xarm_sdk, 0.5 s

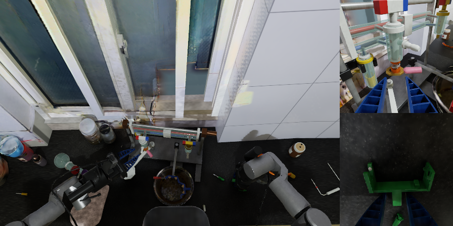R 345 -311 14, 3 14 -99, -98 18 0, 31. L 424 141 190, 60 -79 -15, -80 -60 0, 29. Camera 45 -24 1316, 45 1 -89, -1 -100 -2
right.set_servo_cartesian([345.2, -310.6, 14.2, 179.9, 8.3, -100.5])
right.set_gripper_position(258)
left.set_servo_cartesian([423.6, 140.8, 189.7, -179.6, -81.7, -53.2])
left.set_gripper_position(238)

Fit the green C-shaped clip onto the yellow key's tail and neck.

right.set_servo_cartesian([345.3, -310.5, 14.1, 179.9, 8.3, -100.5])
right.set_gripper_position(0)
left.set_servo_cartesian([423.5, 140.8, 189.4, -179.6, -81.6, -53.3])
left.set_gripper_position(246)
